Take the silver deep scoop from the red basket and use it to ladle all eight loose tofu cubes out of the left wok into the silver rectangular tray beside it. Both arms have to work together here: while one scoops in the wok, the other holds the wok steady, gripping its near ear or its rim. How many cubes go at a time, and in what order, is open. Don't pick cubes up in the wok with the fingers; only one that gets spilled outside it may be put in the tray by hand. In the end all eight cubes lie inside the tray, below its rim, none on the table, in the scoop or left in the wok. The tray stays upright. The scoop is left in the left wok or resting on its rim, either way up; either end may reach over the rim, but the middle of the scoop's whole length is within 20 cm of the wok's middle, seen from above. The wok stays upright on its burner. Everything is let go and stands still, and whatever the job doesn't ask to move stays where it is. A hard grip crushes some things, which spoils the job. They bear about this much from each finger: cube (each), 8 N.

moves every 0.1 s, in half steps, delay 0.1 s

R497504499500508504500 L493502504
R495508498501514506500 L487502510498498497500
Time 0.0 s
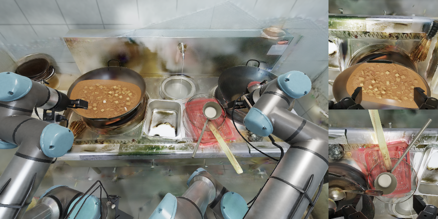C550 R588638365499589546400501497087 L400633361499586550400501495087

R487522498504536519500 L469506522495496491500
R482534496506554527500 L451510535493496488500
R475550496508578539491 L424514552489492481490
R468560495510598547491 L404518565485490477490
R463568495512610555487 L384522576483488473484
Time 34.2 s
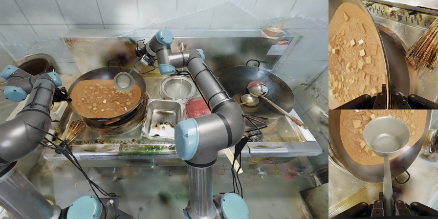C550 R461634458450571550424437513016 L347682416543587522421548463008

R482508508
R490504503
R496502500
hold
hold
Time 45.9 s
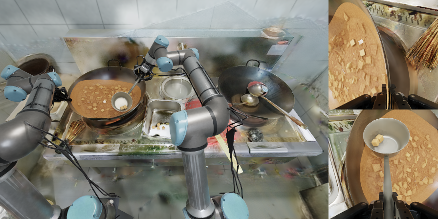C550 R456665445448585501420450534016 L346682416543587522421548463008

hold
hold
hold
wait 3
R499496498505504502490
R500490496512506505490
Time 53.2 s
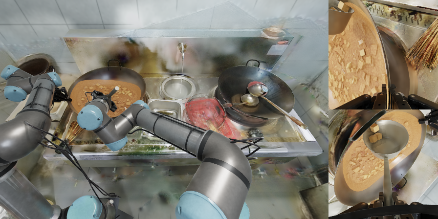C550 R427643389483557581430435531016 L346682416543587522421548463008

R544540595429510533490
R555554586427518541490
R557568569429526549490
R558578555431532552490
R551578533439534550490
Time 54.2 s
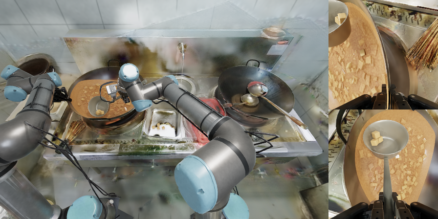C550 R439661406466585540467449580016 L346682416543587522421548463008

R503508498494506506490
hold
hold
hold
hold
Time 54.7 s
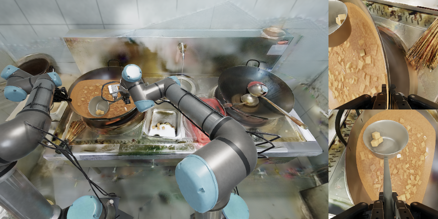C550 R440662405465585538472451583016 L346682416543587522421548463008

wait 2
R509492504502498499490
R518482508503496498490
R546456518506490494490
R572432526510486490490
R603404536515480485490
R627382543517476481490
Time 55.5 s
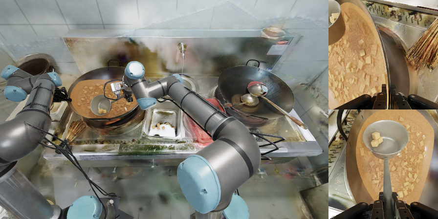C550 R445658407465585539468450581016 L346682416543587522421548463008

R644376548519474480490
R656374550520474478490
R664386551521472477490
R670400549521472477490
R676420548523472476490
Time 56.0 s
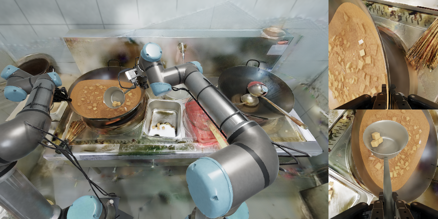C550 R466641414469585543453447571016 L346682416543587522421548463008

R680438548523474476490
R687458547523474476490
R691476547522476474490
R689490543524476473490
R687498540526476472490
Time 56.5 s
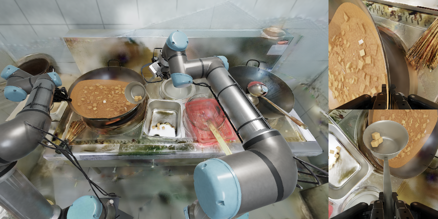C550 R493632422473583549438446557016 L346682416543587522421548463008

R670514529528476473490
R653526520532476471490
R621548503535478469490
R595566490538478465490
R559592470543480462490
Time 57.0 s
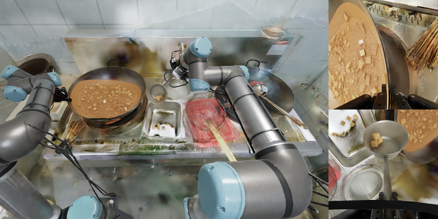C550 R518634426478578558424449540016 L346682416543587522421548463008

R531612453548482459490
R501636433551486456490
R476656417554488454490
R465662400560492455490
R460662387563494458490
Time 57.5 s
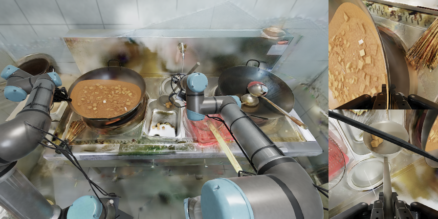C550 R522652420488565575411460521016 L346682416543587522421548463008

R465646373568498466490
R470626361574500472490
R479602365574500481490
R488586372573500487490
R493566398564500492490
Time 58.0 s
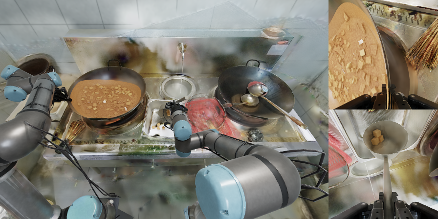C550 R516673404496538592405470508016 L346682416543587522421548463008

R498554423554500495490
R502540451544502496490
R502530476533502498490
R503522489524502498490
R502516499515500498490
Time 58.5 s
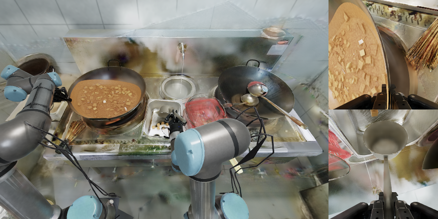C550 R516680394497512599404472500016 L346682416543587522421548463008

R501510502511500499490
R501506502
hold
hold
hold
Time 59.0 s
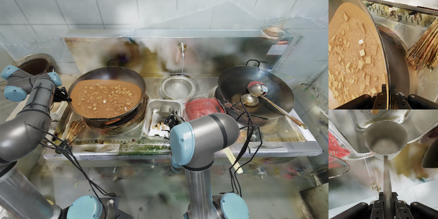C550 R516682394497507600404472499016 L346682416543587522421548463008

hold
hold
hold
hold
R499484503495500503490
R500468504491498505490
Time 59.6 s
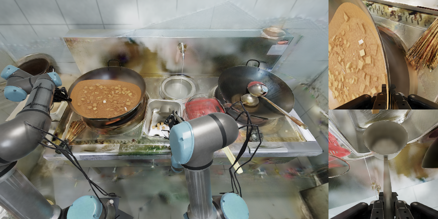C550 R516682394497506600404473499016 L346682416543587522421548463008

R502424512477496513490
R506386519467494519490
R509350529455494525490
R508372523462496521490
R510350526455496525490
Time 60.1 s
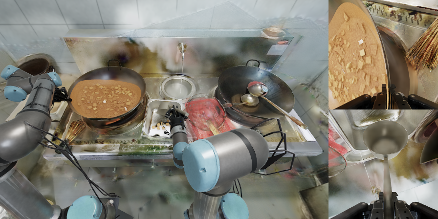C550 R516670398494519598406467500016 L346682416543587522421548463008

R511334535452496529490
R511312549445498533490
R510296563445498537490
R509284573446500539490
R491298586450498537490
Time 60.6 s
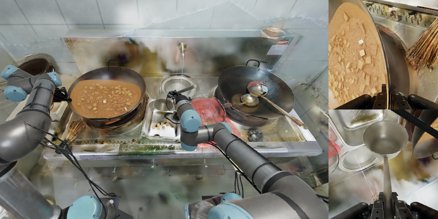C550 R517646405488541590411454509016 L346682416543587522421548463008

R474316593453496535490
R434362603458492531490
R399402614461486529490
R362446626465480524490
R331478631468476520490
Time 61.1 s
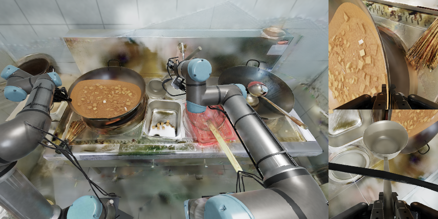C550 R511621421476558578420443518016 L346682416543587522421548463008

R313508637469472518490
R305530639468470516490
R302552638467468514490
R304566637465466515490
R322572620467468511490
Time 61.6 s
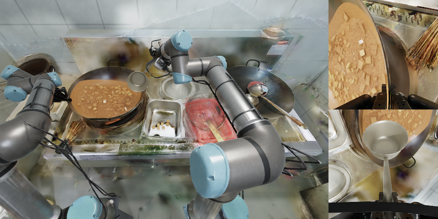C550 R484622442460567562423439517016 L346682416543587522421548463008

R340570608469472510490
R377558580476478506490
R408544556482484505490
R441530533488490502490
R464518518494494501490
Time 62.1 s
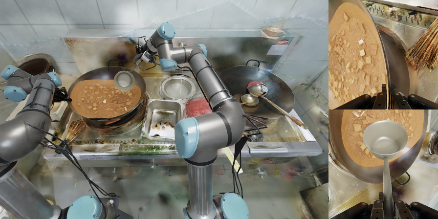C550 R462631457450573546424437516016 L346682416543587522421548463008

R480510509
R490504503
R494502501
R495500498
R496500497
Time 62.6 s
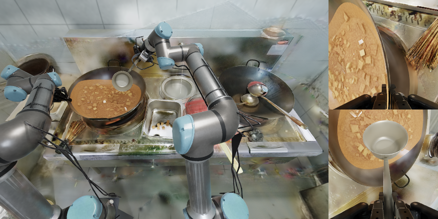C550 R459633459449574544424437515016 L346682416543587522421548463008

hold
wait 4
R487496498503494496490
R474490494508488493490
R433476483520470482490
R396466474530454472490
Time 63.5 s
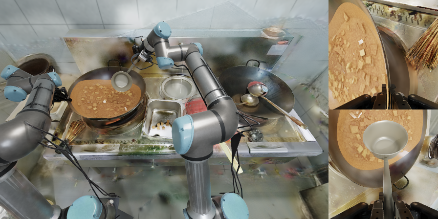C550 R457632458448574543423438513016 L346682416543587522421548463008

R354456449545438461490
R324450427555426455490
R308452399565418452490
R302456379572416453490
R305468360578416454490
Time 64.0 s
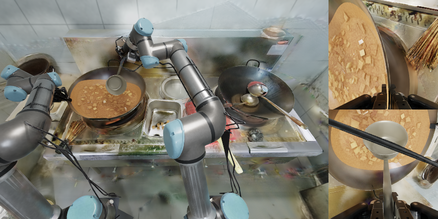C550 R436626450448573544414456474016 L346682416543587522421548463008

R308480349581416457490
R312498337583418460490
R317506329583418465490
R324528328585418468490
R328544332586418473490
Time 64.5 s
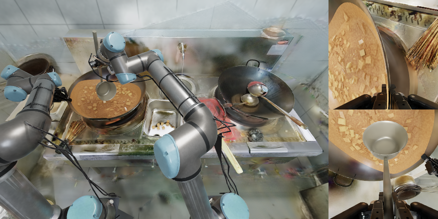C550 R406625428443566549431495427016 L346682416543587522421548463008

R339564340586418477490
R348578347586420482490
R372588365579428490490
R393598383572434494490
R429598414556452501490
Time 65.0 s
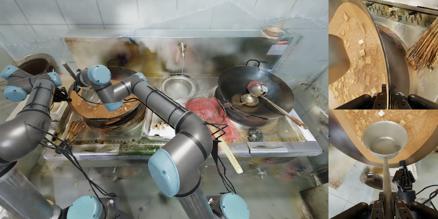C550 R382634404429551548468537413016 L346682416543587522421548463008

R457592439540466505490
R481576462525480509490
R494562478516488507490
R512550489507488505490
R526540493504484503490
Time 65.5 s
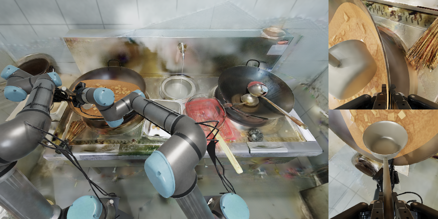C550 R375646395419540544482554418016 L346682416543587522421548463008

R556530501502468499490
R580518503501452497490
R607506511503436496490
R627502518503426496490
R641500531501424497490
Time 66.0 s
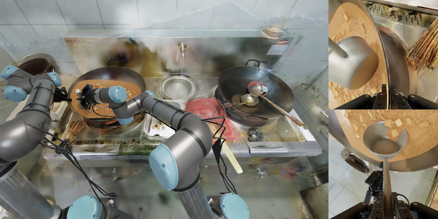C550 R384651395413540528499555416016 L346682416543587522421548463008

R651496541502426499490
R649494549500438500490
R645494554499450503490
R634494556499466503490
R625494556500480504490
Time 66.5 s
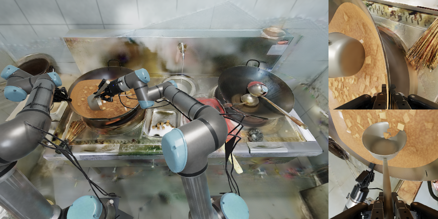C550 R405653401409542495529554421016 L346682416543587522421548463008

R613494551502496503490
R603496545501506502490
R591500536501524502490
R581500530500538500490
R565502518500556500490
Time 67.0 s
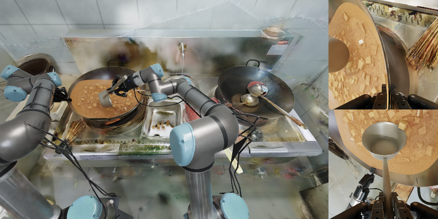C550 R422652408409541494530555422016 L346682416543587522421548463008

R552502510500570500490
R536500503501580502490
R521498497501584502490
R510494494502588503490
R505494493502592503490
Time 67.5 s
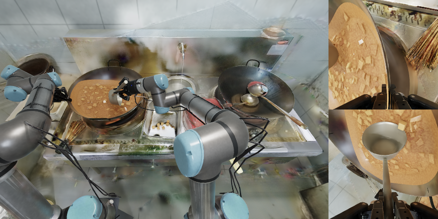C550 R428654410413542526502554416016 L346682416543587522421548463008

R507492492502576499490
R510492490500558496490
R520492512498538492490
R527494533498524488490
R518498513497514486490
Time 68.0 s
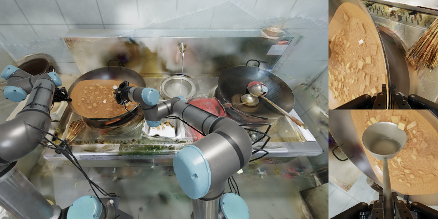C550 R430653409428544554473555421016 L346682416543587522421548463008

R508496486496508484490
R494496457496504484490
R484496438496502484490
R497490465496500484490
R514488497494500485490
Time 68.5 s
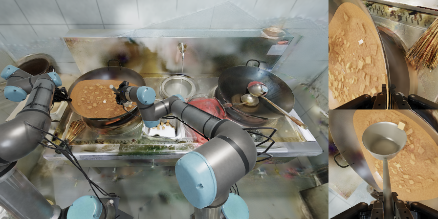C550 R430653407435550556474555420016 L346682416543587522421548463008

R533480530496500489490
R544470553498500492490
R540468526
R531466490
R520472478
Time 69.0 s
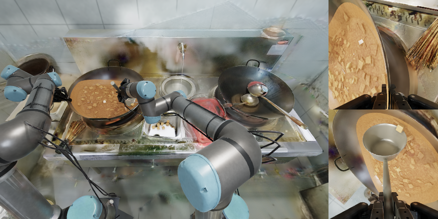C550 R434651409437555555477554419016 L346682416543587522421548463008

R511480475
R506490483
R502494492
R503496496
hold
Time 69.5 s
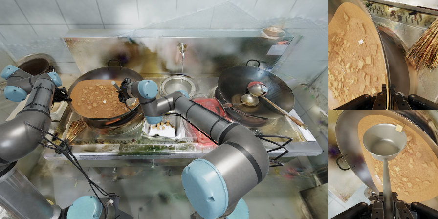C550 R436648406438555555477554419016 L346682416543587522421548463008

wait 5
R530492492501498506490
R561482482501498511490
R585464480497498523490
R600448478495500532490
R609436482488500544490
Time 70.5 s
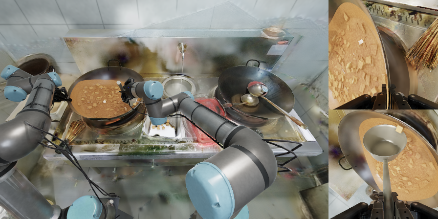C550 R442646404435553555475553419016 L346682416543587522421548463008

R614428487483500551490
R600430494477500545490
R582434502473500538490
R557454516472498525490
R539472529471498514490
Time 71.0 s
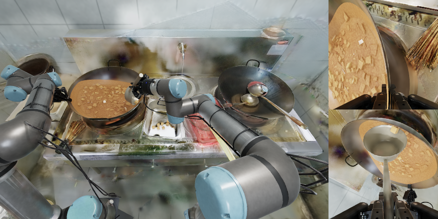C550 R457636403425542550465539415016 L346682416543587522421548463008

R511484535472498504490
R487492535472500495490
R460500534470500487490
R440504531468500479490
R425508546464502472490
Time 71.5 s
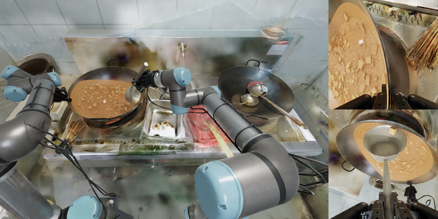C550 R458634408424548544464525410016 L346682416543587522421548463008

R419510564463502466490
R409514579460504458490
R403518589459504452490
R382524555475500438490
R365528516491494427490
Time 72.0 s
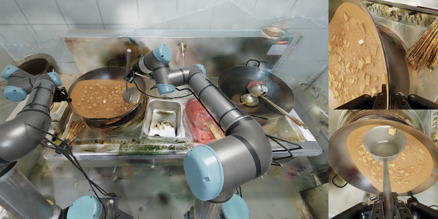C550 R446635418435569533466513407016 L346682416543587522421548463008

R353548463520476413490
R349566422542460403490
R369596388561438400490
R393620365571422398490
R432626362572412407490
